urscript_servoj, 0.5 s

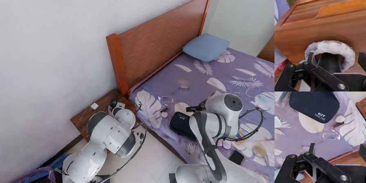R joints -4 -63 -7 -161 -2 126 -8, 346 -361 401, 47 1 -88, 3 100 2, 89. L joints -67 34 36 -135 -76 186 6, 540 175 62, 48 14 -87, -47 87 -12, 89. Camera -106 -4 1115, 66 0 -75, -2 -100 -2
servoj([-0.0717, -1.1018, -0.1158, -2.8076, -0.0310, 2.1923, -0.1316]) # right
rq_move(0) # right
servoj([-1.1738, 0.5922, 0.6231, -2.3544, -1.3282, 3.2384, 0.1009]) # left
rq_move(0) # left

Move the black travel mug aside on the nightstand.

servoj([-1.4459, 1.0087, 0.7175, -2.2090, -1.6439, 3.5465, 0.0755]) # left
